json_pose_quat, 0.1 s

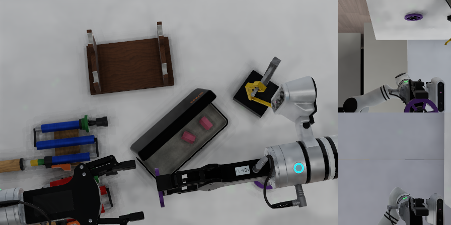R 240 10 214, 0 100 -1, 0 -1 -100, 51. L 240 60 216, 1 -100 -2, 100 1 0, 61. Camera 152 22 924, 25 -4 -97, -16 -99 0
{"right": {"position": [0.240, 0.010, 0.214], "rotation": [0.704, -0.710, 0.001, 0.000], "gripper": 0.051}, "left": {"position": [0.240, 0.060, 0.216], "rotation": [0.498, 0.502, 0.507, -0.494], "gripper": 0.061}}

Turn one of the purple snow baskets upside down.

{"right": {"position": [0.240, 0.009, 0.214], "rotation": [0.704, -0.710, 0.000, 0.001], "gripper": 0.040}, "left": {"position": [0.238, 0.046, 0.216], "rotation": [0.493, 0.506, 0.514, -0.487], "gripper": 0.062}}
